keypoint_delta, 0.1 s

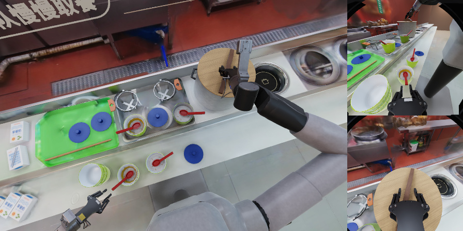R 243 610 440, 6 59 81, 100 0 -8, 46. L -306 823 -85, 58 50 65, 75 1 -67, 24. Camera 845, 0 94 34, 100 0 0

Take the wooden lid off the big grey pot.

R501506507496500500505499499 L500500500497500503503500497
